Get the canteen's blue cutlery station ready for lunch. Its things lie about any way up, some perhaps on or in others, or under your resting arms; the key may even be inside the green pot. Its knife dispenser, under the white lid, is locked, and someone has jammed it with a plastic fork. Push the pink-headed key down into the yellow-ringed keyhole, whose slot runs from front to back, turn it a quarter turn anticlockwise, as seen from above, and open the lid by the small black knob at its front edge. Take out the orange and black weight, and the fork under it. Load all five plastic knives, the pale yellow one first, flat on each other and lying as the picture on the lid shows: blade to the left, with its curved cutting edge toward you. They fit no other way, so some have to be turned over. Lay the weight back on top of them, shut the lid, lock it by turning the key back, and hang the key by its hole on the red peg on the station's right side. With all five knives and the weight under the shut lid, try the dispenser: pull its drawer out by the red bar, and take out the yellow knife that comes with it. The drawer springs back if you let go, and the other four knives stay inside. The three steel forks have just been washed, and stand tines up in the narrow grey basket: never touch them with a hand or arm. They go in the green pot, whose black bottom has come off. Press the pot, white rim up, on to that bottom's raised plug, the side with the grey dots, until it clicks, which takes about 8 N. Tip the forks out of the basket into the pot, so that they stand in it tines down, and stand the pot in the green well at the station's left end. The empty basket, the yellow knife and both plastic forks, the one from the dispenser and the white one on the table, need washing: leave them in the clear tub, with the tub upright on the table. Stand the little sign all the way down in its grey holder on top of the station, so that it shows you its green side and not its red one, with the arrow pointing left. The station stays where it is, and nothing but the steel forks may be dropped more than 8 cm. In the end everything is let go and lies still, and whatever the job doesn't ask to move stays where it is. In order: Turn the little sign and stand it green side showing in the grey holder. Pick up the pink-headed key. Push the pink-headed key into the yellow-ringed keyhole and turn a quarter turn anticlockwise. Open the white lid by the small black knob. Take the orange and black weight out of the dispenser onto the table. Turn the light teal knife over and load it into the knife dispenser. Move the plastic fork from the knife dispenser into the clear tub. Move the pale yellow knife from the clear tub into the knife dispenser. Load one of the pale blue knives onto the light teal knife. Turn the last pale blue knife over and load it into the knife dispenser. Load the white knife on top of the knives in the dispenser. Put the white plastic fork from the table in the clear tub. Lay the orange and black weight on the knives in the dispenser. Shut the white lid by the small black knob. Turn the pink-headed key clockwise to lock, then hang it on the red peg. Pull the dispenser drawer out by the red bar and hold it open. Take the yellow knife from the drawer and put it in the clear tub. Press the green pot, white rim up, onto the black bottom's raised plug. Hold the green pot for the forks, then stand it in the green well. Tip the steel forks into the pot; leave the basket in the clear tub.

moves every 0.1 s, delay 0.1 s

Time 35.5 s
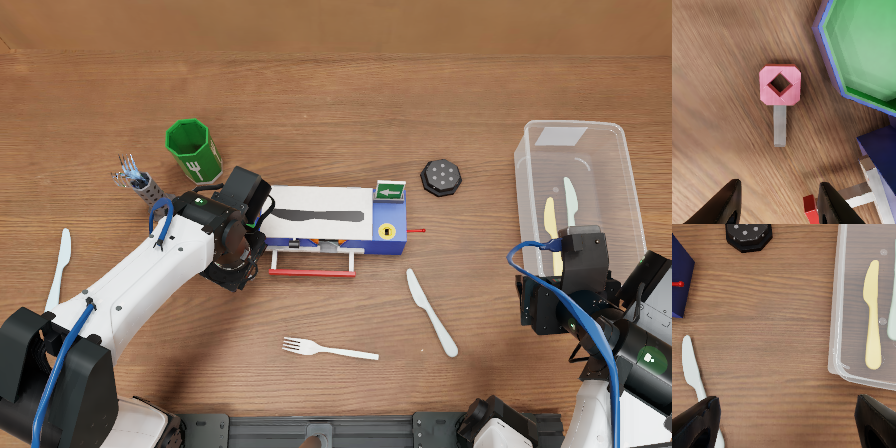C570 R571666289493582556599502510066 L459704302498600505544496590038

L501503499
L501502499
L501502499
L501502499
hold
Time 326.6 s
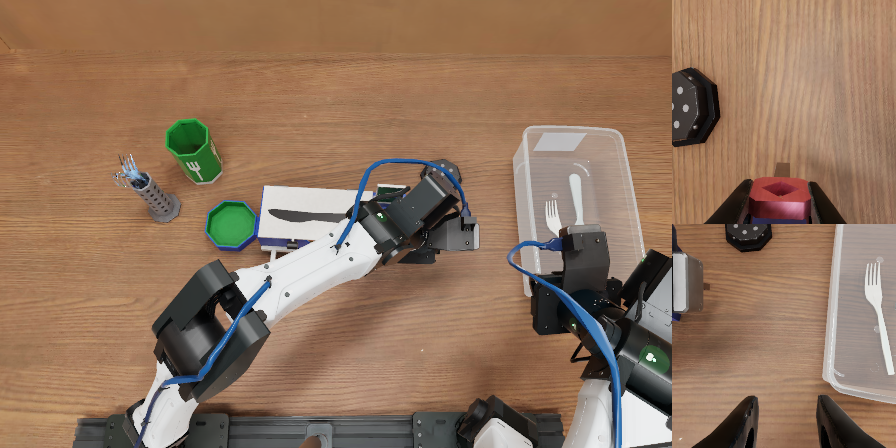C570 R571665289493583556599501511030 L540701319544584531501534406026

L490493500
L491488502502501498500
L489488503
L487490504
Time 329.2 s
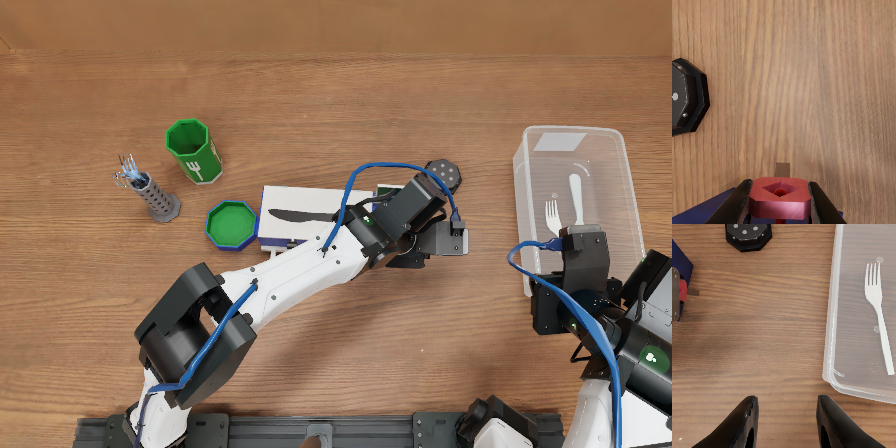C570 R571665289493583556599501511030 L536701317545585528499532405026

L521495506503498499500
L526494506503498497500
L529493504503499497500
L530492503502499496500
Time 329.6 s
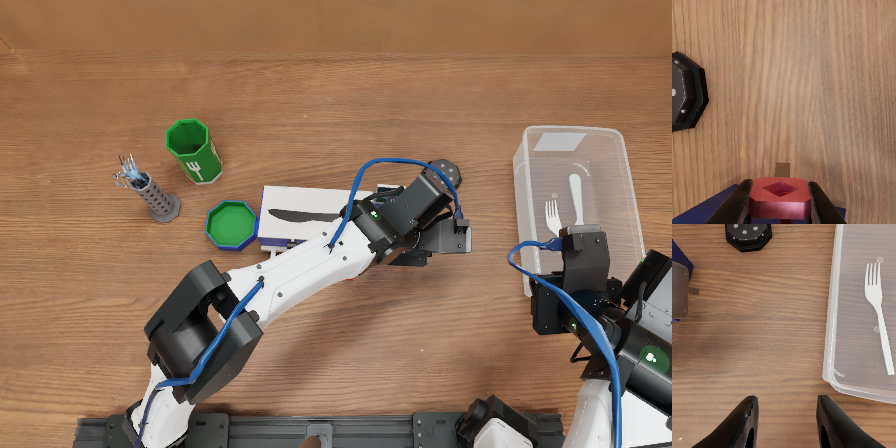C570 R571665289493583556599501511030 L536701318541587528499532405026

L525493503503499495500
L516498500501499496500
L513499499501499496500
L511500498501500496500
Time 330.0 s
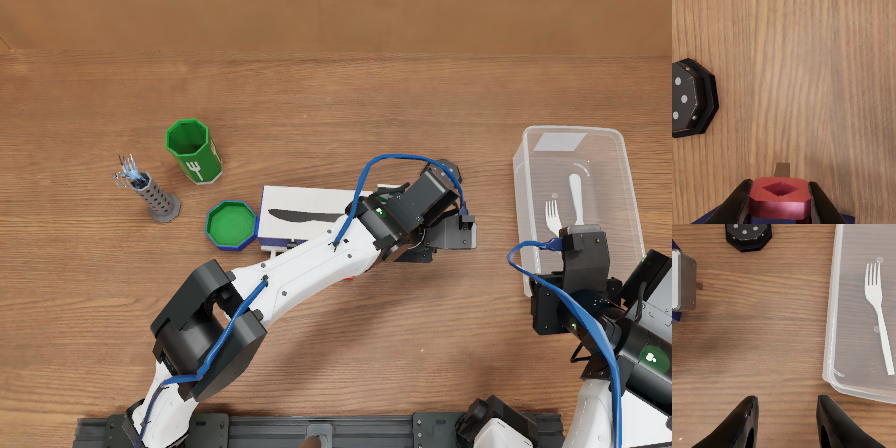C570 R571665289493583556599501511030 L538700319541586530500533406026

L510500497501500496500
L509499497501500497500
L510496496500500497500
L511494497500500496500
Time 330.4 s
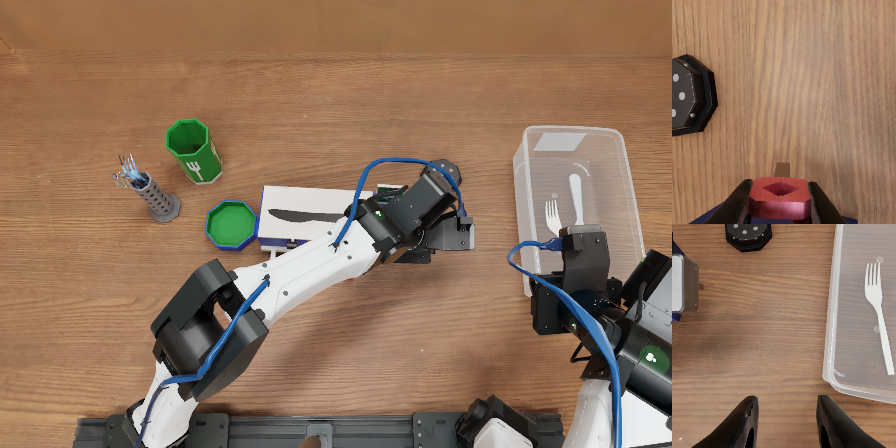C570 R571665289493583556599501511030 L537702320541586531500534406026

L512494496500500496500
L512494496500500496500
L511495496500501496500
L510495497500501497500
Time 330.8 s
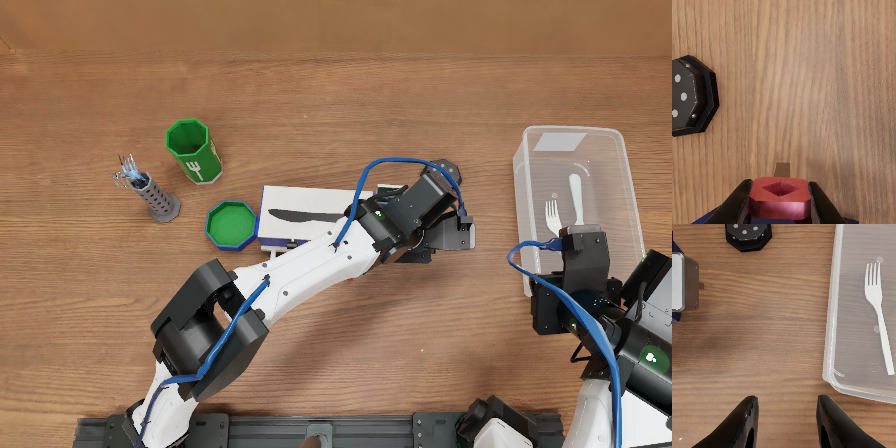C570 R571665289493583556599501511030 L538702320541586531501534406026

L508495498
L507496498
L506496498
L505497499
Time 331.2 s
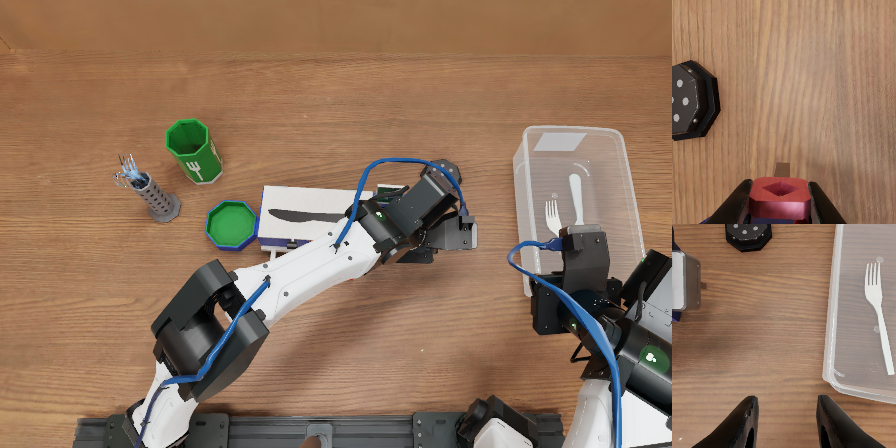C570 R571665289493583556599501511030 L539701320542585532502534406026

L503497499
L502498499
hold
hold
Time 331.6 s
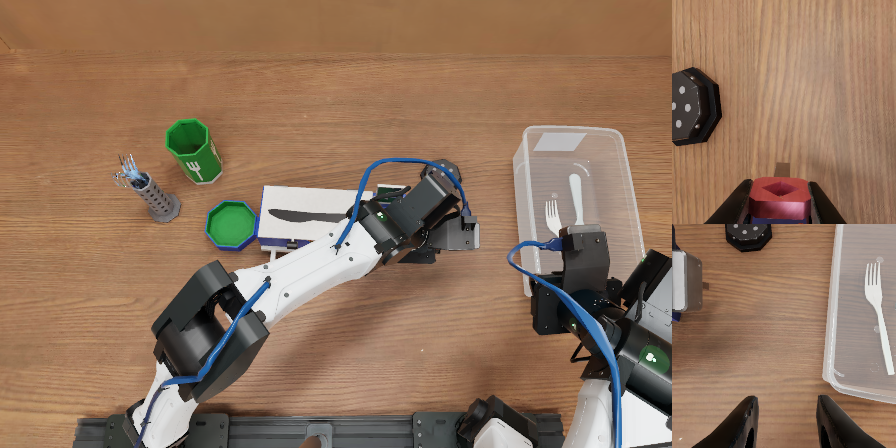C570 R571665289493583556599501511030 L540700319543584532502534406026

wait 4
L496501500
L492501501
L488502501
L486503500
L484503498
L483502500
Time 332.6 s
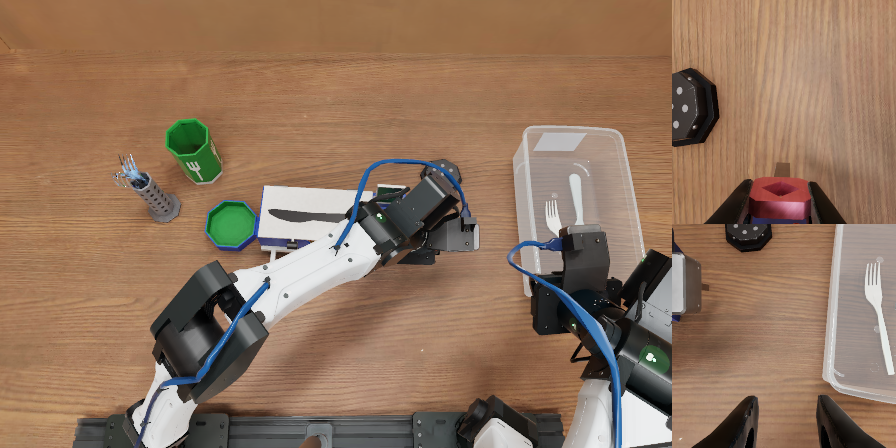C570 R571665289493583556599501511030 L539701319544584531501534406026

L482501502
L481501502
L484502501
L486502501
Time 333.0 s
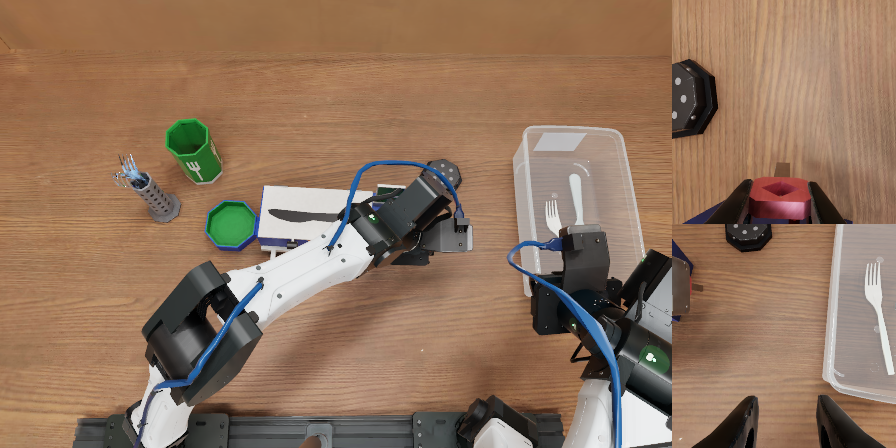C570 R571665289493583556599501511030 L537701318544584531501534406026

L487501502
L487501503
L487501503
L487501503
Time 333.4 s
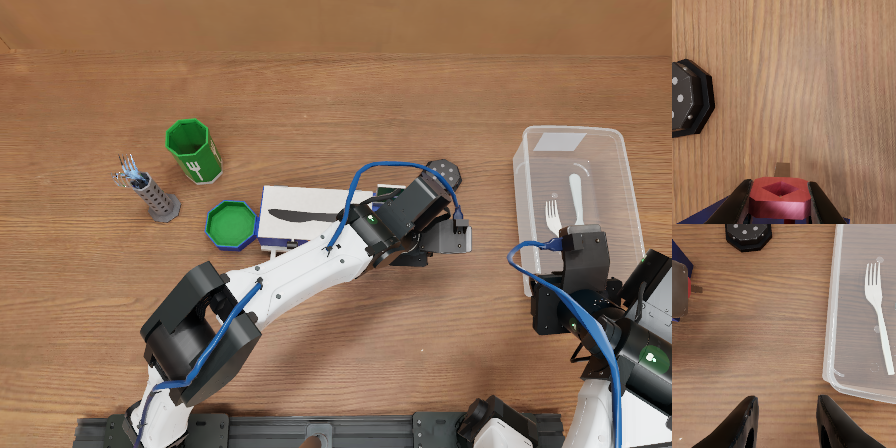C570 R571665289493583556599501511030 L537701318545584530501533406026

L489500504
L491500505
L491501505
L492501506
